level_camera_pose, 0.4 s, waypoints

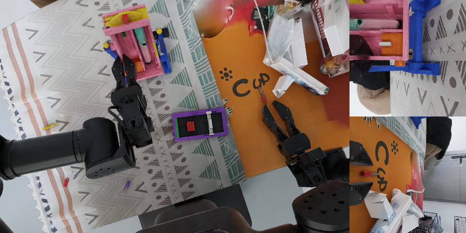R 334 779 29, -36 34 87, 92 0 39, 30. L -144 668 158, -22 49 84, -97 0 -26, 7. Camera 808, 1 100 -1, 100 -1 0
R584695257464534587592500539030 L464667290478549584403500474007

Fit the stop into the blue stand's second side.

R580697265464534587592500539030 L464667290478549584403500474000
